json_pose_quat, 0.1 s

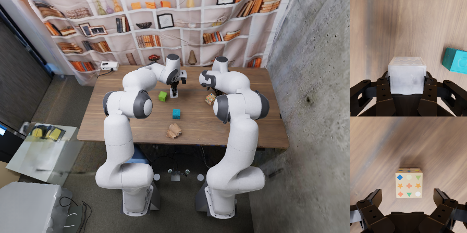R 662 -239 102, 0 0 -100, -77 -64 0, 85. L 652 48 124, 0 0 -100, -99 -14 0, 44. Camera -185 13 1197, 50 2 -86, 2 -100 0
{"right": {"position": [0.662, -0.239, 0.102], "rotation": [0.000, 0.906, -0.424, 0.000], "gripper": 0.085}, "left": {"position": [0.652, 0.048, 0.124], "rotation": [0.000, 0.753, -0.658, 0.001], "gripper": 0.044}}

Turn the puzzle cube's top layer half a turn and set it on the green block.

{"left": {"position": [0.671, 0.058, 0.109], "rotation": [0.002, 0.728, -0.686, 0.002], "gripper": 0.004}}
